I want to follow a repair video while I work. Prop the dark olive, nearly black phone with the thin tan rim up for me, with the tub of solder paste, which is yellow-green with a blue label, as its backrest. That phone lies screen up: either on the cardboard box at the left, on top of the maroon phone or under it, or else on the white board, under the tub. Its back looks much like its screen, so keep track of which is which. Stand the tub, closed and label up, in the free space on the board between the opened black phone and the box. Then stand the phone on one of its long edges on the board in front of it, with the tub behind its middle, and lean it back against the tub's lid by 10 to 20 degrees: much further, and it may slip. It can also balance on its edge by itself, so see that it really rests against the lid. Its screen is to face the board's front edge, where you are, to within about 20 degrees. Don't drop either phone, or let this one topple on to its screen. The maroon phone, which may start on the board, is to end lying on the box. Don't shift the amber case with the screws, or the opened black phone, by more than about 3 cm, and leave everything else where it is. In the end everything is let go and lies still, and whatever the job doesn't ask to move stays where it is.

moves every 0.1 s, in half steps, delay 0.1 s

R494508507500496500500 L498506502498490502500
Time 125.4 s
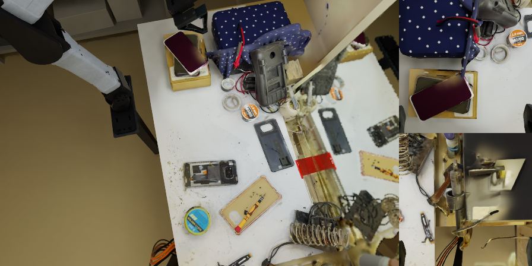C574 R539616179546588509520499402098 L500611353543590510523500403098

R488514516500490500500 L497514505496480501500
R478520526500484498500 L494522509493464503500
R474516537499476494500 L493522513494454501500
R466516546500472492500 L493518513494448499500
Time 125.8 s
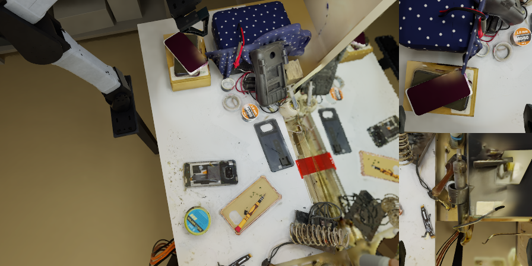C574 R537622181541591510524500403098 L499616354538592511533498406098

R465520550502468492500 L491518514493444496500
R463526549502468492500 L491518514493442496500
R462526551502468492500 L491518514493440496500
R462526551502468492500 L493518515495440497500
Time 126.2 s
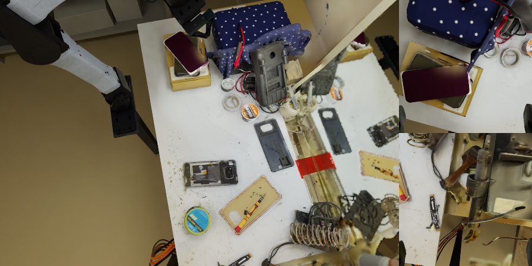C574 R531628188539591516539499408098 L497621355532593516556495417098

R464526552502468492500 L493518515495440497500
R465528550503468495500 L493518515495440497500
R463528549503468495500 L492520517494440499500
R463528549503468495500 L494524517494440499500
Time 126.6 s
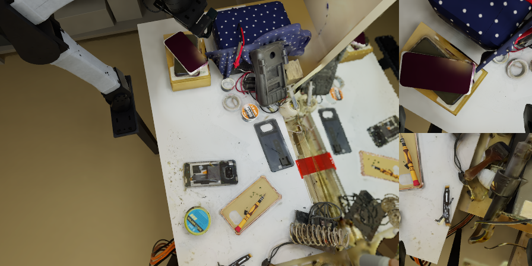C574 R526634195536591521552499415098 L496625357526595520575494434098

R462528551503468495500 L496528518494440501500
R464528552503470495500 L497530516494440501500
R465530550503470495500 L497530516494440501500
R465530550503470497500 L497530516494440501500
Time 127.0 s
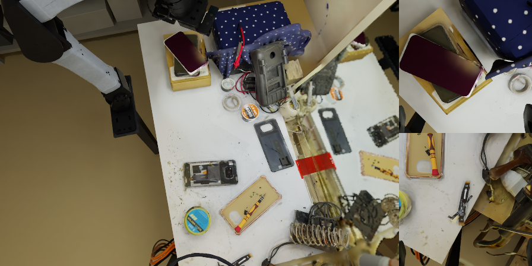C574 R518642203531591527567499426098 L494630359516596522592493461098

R463528547503470497500 L497530516494440501500
R465528548503470497500 L495530515494440501500
R465530548505470495500 L492530517494440501500
R465530548505470495500 L492530517494440501500
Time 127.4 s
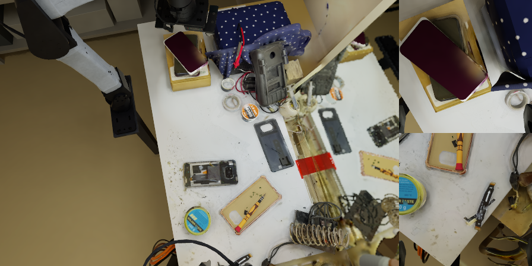C574 R512650211525592531579499439098 L493635360508597521599494487098

R461530547505470497500 L490532518493438503500
R461530549505470497500 L490532520493438503500
R463530549505472497500 L490532518493438503500
R466528546504474499500 L488530516493442503500
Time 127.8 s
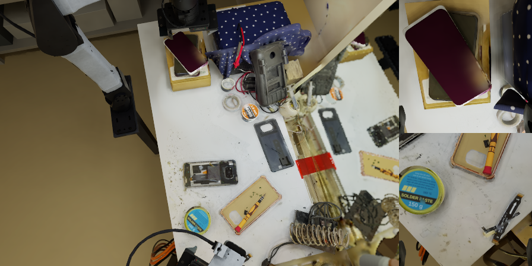C574 R507656217520591535587499451098 L492640362502598518599496512098

R471526539502476498500 L491526514495448503500
R477524532502480500500 L492522510495456503500
R480520528502484500500 L492522509495460503500
R482514525502486500500 L492520509496462501500
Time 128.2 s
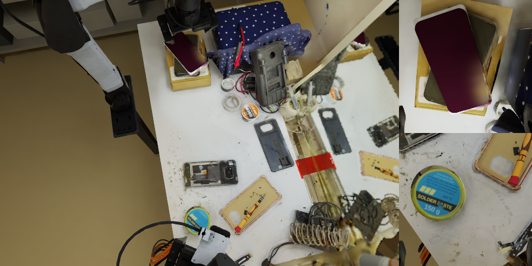C574 R502662223515591537593499464098 L491644364495599515592499538098

R485510523504488499500 L494518507494466501500
R488508520504490499500 L495516505494472501500
R490506516504492501500 L497512503496478501500
R490504516502492500500 L497512503496480501500
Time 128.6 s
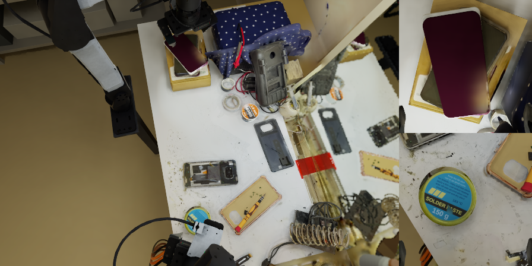C574 R500664226513592538595499469098 L490647365492599512586500551098

R490506518504490501500 L497512505496478501500
R488506520504490499500 L497514505496478501500
R490504516504492499500 L499512504498482502500
R493500513504494501500 L500508502498488502500
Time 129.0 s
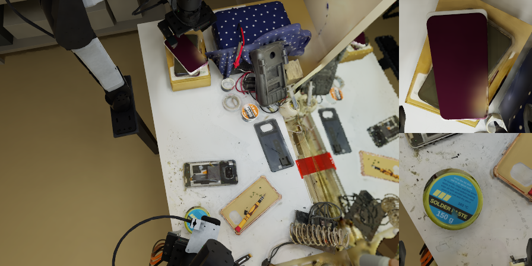C574 R499666227512592538596499472098 L489648365491599510582501558098

R498498510 L500506502498492500500
R498496510 L500504502
R498494510 L498504502
R498494508
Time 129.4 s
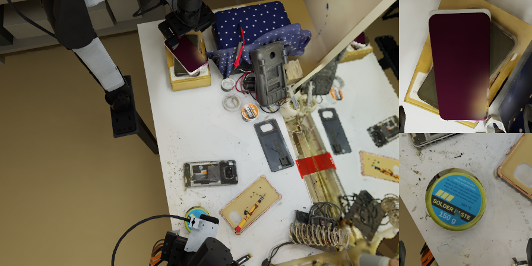C574 R498666228511592538596500473098 L489649365490599509580502560098

R498494508
R499496506
R499496504
hold
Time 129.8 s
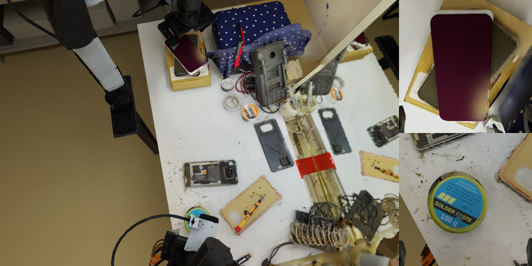C574 R498666228510591540597500474098 L489649365490599508579503562098

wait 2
R501516515 L499512504495500497500
R500532529 L497526505491500494500
R497560532 L495544505486500489500
R497574524491506504500 L494548501484504488500
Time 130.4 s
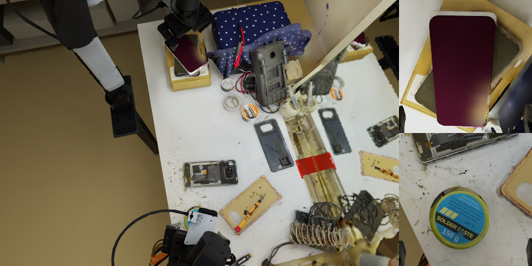C574 R498668234511589544597499477098 L488652367492600506577503564098

R499564514491508502500 L495536497486506489500
R500556502491508502500 L501528496490508490500
R502548498494510501500 L505524497494508490500
R503546495494508501500 L503522497497508493500
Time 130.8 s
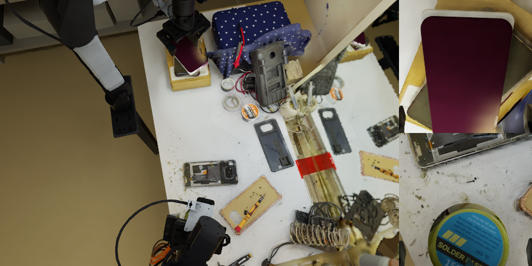C574 R497677238509590543598500478098 L487660367496600498576504565098

R504542493494508501500 L501518496497506495500
R504536491492508500500 L502514498499506496500
R502532490492506500500 L504510501501506496500
R504530489494506501500 L504510501
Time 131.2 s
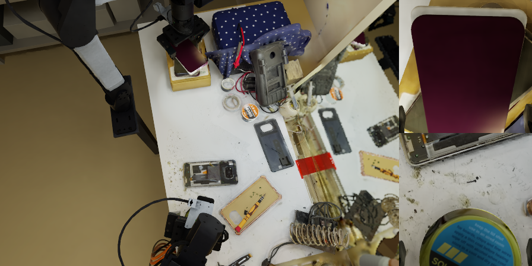C574 R497682239509590543597501477098 L487664367497600497577504564098

R504530489494506501500 L502510500
R504530489494506501500 L502512500
R504526489494506501500 L502510498
R504520489494506501500 L504504501
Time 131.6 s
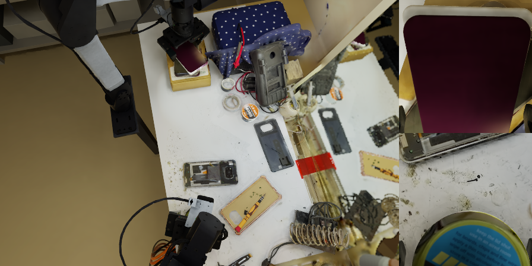C574 R497685239509590543597501478098 L487666367498600497577503564098

R504514489494506501500
R504512489496506499500 L504500501
R504510489496506499500 L504500501
R504510489494506499500 L504498501
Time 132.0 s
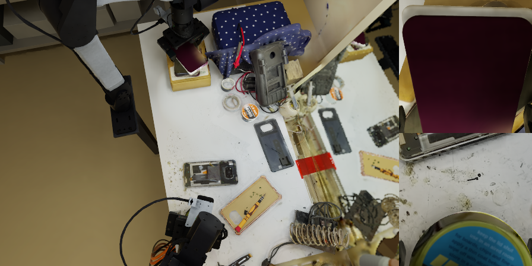C574 R497686239509590542597501477098 L487667367498600497577503563098

R504508491496506499500
R504506493496506499500
R501504494
hold
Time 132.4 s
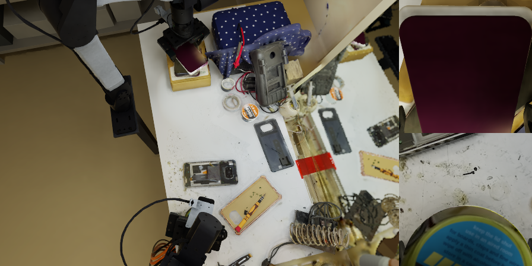C574 R498687238511591541597500475098 L487667367498600497578503562098

hold
hold
hold
R498502500500498502462 L502500500500500500460
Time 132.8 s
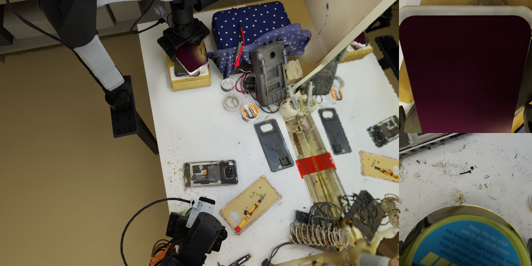C574 R498687238512591540597499474098 L487667367498600497578503562098

R498502500500498502462 L502500500500500500460
R498500502500498500482 L502498500500500500481
R498500500500498500486 L502500500500498500486
R500500500500498500486 L502500500500498500486
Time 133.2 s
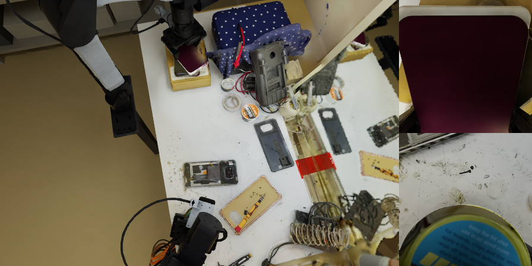C574 R498687238512591540597499474075 L487667367498600497578503562073

R498500500500498500486 L500500500500498500486
R500490502 L499474504500504500490
R499480504 L499450506500508500490
R502462511 L502452521500524498490
R504448519 L504466538504536493490
R508432537509500496490 L495482540503546495490
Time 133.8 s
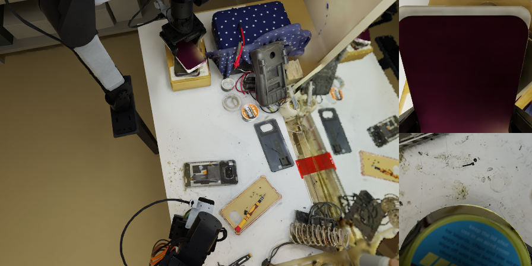C574 R496686236509593536597500475075 L486662368497600496582504558073

R515418554513500495490 L492490537502554498490
R522414578518502492490 L494488540502558498490
R522422589518504492490 L495488542503558497490
R518448588511504494490 L493488541503558497490
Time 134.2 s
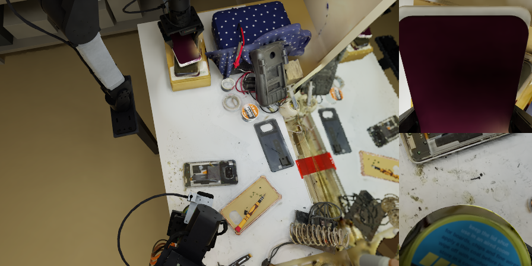C574 R496679241508593536597501477075 L485662373497600496593504537073

R517466583509504496490 L493488541503560497490
R518472586509506496490 L495486542503560497490
R518470588511506494490 L495486542503560497490
R519468594513506495490 L495488542503560497490
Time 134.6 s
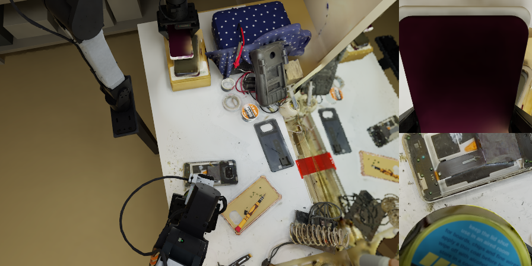C574 R496679249507593535597501477075 L483662378497600496599504514073

R521466594514506493490 L493488541503560497490
R520468596513506495490 L493488541502560498490
R520468596513504495490 L493488541503560497490
R520468596513504495490 L493488541503560497490
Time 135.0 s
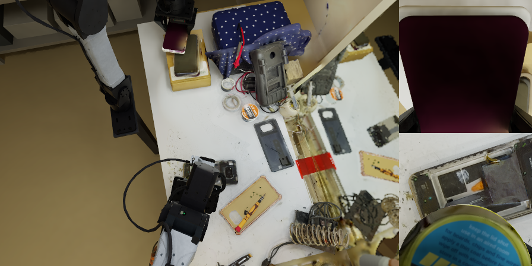C574 R497680261508594535597501477075 L481663384497600496599503483073

R519468594513504495490 L491488541503560497490
R517470594513504495490 L493486541503560497490
R515470591511504494490 L493486543503560497490
R514472589511504494490 L493488543504560499490
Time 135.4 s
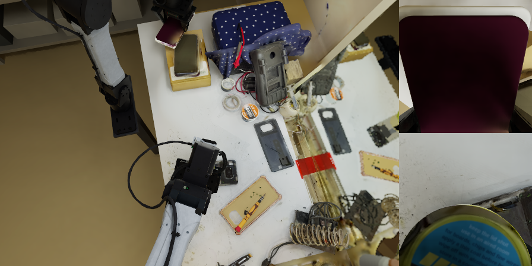C574 R499680273508593536597501477075 L480663389497600497590502457073

R514472589511504496490 L491488543504558499490
R516472589511506496490 L491488541502558498490
R515472591511506496490 L489488543502558498490
R513470591511504496490 L489488543505560497490
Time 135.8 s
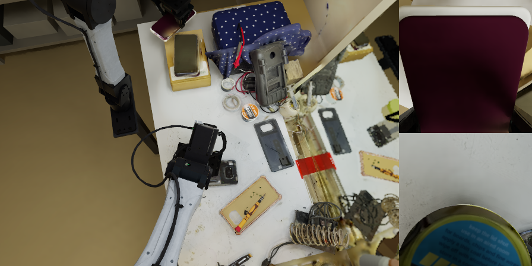C574 R499681284508593536597500476075 L478663394497600497575501434073

R513470591511504496490 L489488543505560497490
R513470591511504494490 L491486543504560499490
R513470591511504494490 L491488543504558499490
R513476585511504496490 L489490543502558498490
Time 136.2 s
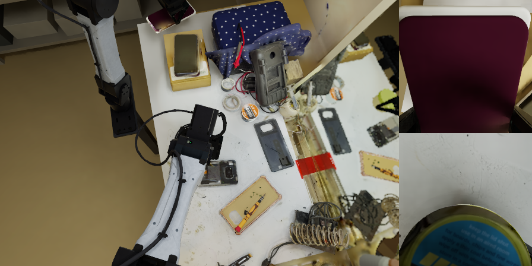C574 R500682296509593536597500476075 L477663400497600498554500416073

R511480580511504496490 L487490542502558498490
R512486566511504496490 L490518537504552499490
R511490554511504496490 L494548527504544499490
R510488541509504496490 L494556517502534500490
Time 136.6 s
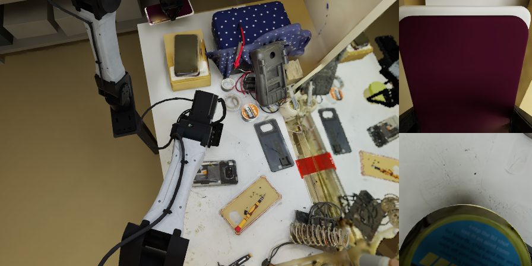C574 R501685305509593536597500476075 L475665405498600500531500405073

R508488537509504496490 L488566497495524505490
R509486535511504496490 L487560495497516503490
R508490530511502496490 L489552496498510502490
R508494528509502496490 L489542494497506503490
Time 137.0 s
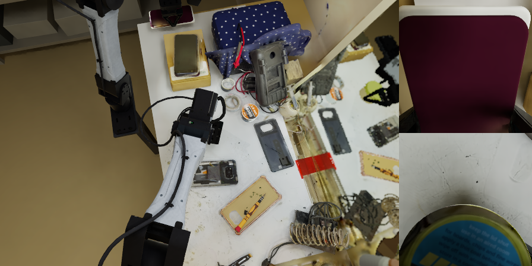C574 R501687307509593536597500476075 L475675406498600501519501402073

R505494524509502498490 L491528496
R506496522507502497490 L490524498
R506498522507502497490 L492522498
R504500519507502497490 L492526498
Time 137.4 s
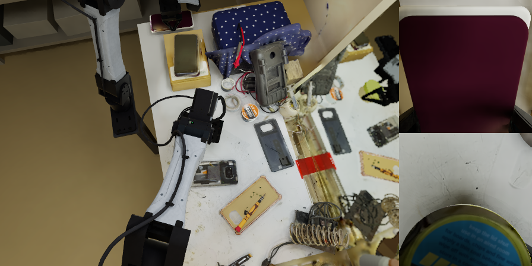C574 R501687308509592537597500476075 L475679406498600500518501402073

R504502517505502497490 L491526496
R505504515 L491524496
R503506513 L491524496
R503508513 L491520496
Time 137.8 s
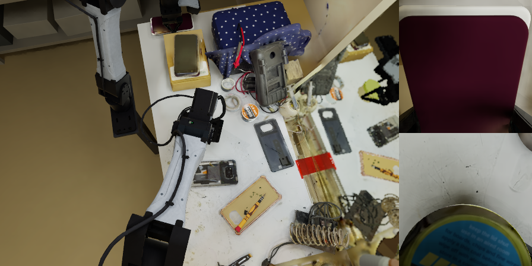C574 R501687308510592538597500476075 L475682406498600500518501402073

R503508513 L491514496
R504508511 L491510496
R504508511 L492506498
R504508511 L492506498
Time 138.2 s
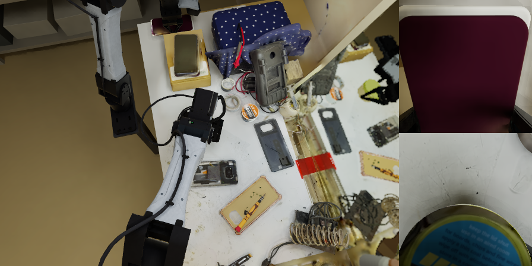C574 R502687309510592539597500476075 L475684406498600500518500402073

R504508511 L492506498
R502506509 L492506498
R503506507 L494504499
R502506502 L495504497
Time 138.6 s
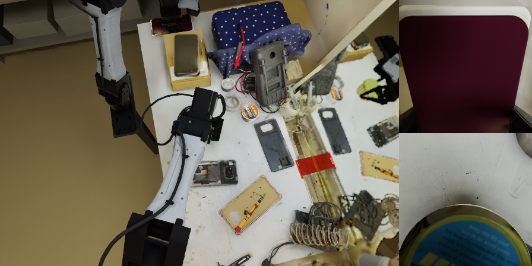C574 R502687310510591540597500475075 L475684406498600500517500401073

R502506502 L495504497
R502506500 L497504497
R502506500 L497504497
R500506500 L497504497
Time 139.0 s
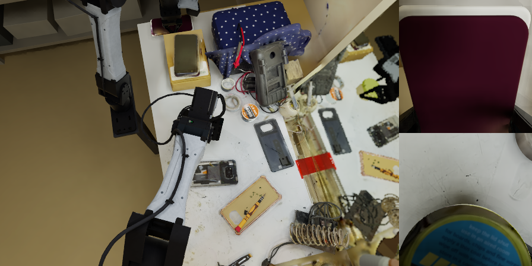C574 R502687310511591540597499475075 L475684406498600500517500401073

R500506498 L497504497
R500506498 L497504497
R500506498 L497504497
R500506498500500500518 L497502497500500502517
R500506498500500500518 L497502497500500502517
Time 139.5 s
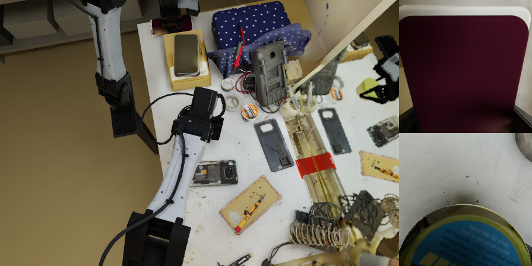C574 R502687311511591540597499475077 L475684406498600500517500401075

R501504496498500500513 L498500500500500500512
R498490498 L503496503
R498490498 L506496501
R498490498 L506496501
R498480498 L506468501
R499470496 L506440501
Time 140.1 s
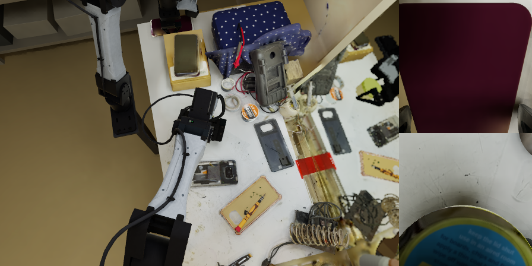C574 R502689310511591539597499475092 L473685405496600499517500401088

R499460496 L509412508
R498450498 L515390524512500492500
R500440502 L519376527514500491500
R501442506508500500500 L517402526516500491500
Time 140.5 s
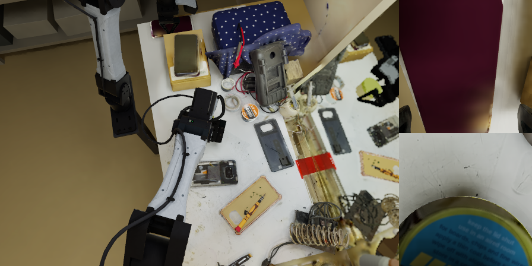C574 R502689309511593536597499474092 L472676403493600493517495402088

R502428511511500498500 L518406522516498491509
R502416511513500499500 L514400509512496492509
R504402511515500499500 L514384509512494492505
R504404519517500497500 L517404514516494491500
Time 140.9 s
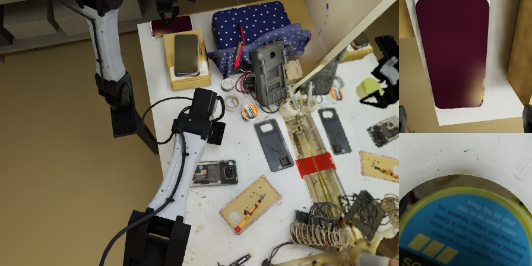C574 R501689306510594532597499474092 L472665404493600493518495402097

R507386516522500501500 L523428499519480490500
R506374510524502503500 L523448476514466491500
R507370495525502509500 L525456460512454492500
R507376485525504516500 L526466446510448492500
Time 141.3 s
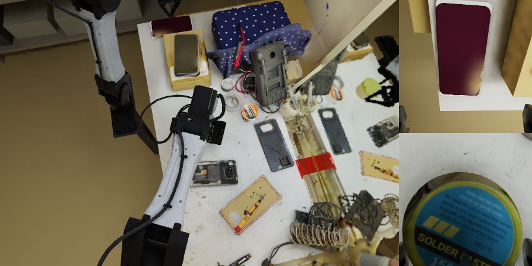C574 R501682305510594534597499474092 L474657404496600498528500404097

R510396472522504521500 L526474444510446492500
R513418460517506524500 L525478448510444492500
R509430457517506526460 L525478450510442492500
R505432458516506528460 L525478450510440492500
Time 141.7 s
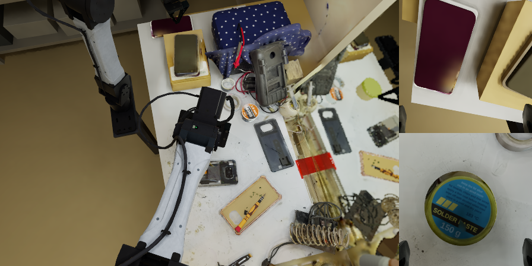C574 R501672302503592540596509473082 L477655395497600500551502414097

R503426460519506527478 L523478450510440492500
R504422462521506527500 L523478452510440494500
R504422462521504525500 L520480453510440494500
R504422464523504525500 L520480453511440494500
